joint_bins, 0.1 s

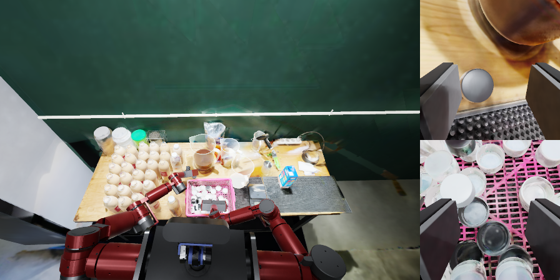R joints 159 -105 -30 78 38 -75 -65, 394 -50 88, 57 1 -82, 1 -100 0, 46. L joints -121 -107 137 -42 0 37 -59, 610 113 65, 54 -34 -77, 0 -91 40, 46. Camera -64 -32 1269, 64 2 -77, 5 -100 1

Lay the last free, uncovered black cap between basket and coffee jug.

124 128 127 123 125 131 127 148 129 132 130 103 126 149 126 148
